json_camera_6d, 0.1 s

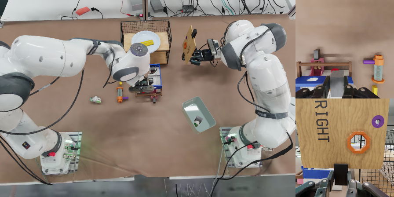R 235 -264 1118, -100 6 -2, -7 -91 40, 27. L -39 -63 1004, -1 38 93, -100 7 -4, 24. Camera 1055, -1 -40 -91
{"right": {"position": [0.235, -0.264, 1.118], "rotation": [-0.002, -0.404, -0.915, -0.066, -0.913, 0.404], "gripper": 0.027}, "left": {"position": [-0.039, -0.063, 1.004], "rotation": [0.079, 0.922, -0.378, -0.997, 0.070, -0.038], "gripper": 0.024}}

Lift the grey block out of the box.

{"right": {"position": [0.235, -0.264, 1.118], "rotation": [-0.002, -0.405, -0.914, -0.066, -0.912, 0.404], "gripper": 0.000}, "left": {"position": [-0.051, -0.004, 0.999], "rotation": [0.090, 0.910, -0.405, -0.996, 0.085, -0.028], "gripper": 0.000}}
